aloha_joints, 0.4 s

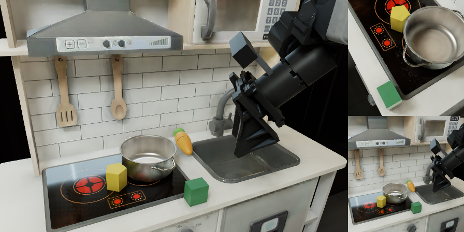R joints -14 88 91 -74 -39 -67, 323 -5 180, 40 55 -73, 85 -53 7, 64. Camera -21 300 421, 82 -40 -41, -42 -90 5
[-0.249, 1.544, 1.592, -1.285, -0.678, -1.174, 0.86]

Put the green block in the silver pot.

[-0.258, 1.617, 1.557, -1.396, -0.704, -1.371, 0.88]
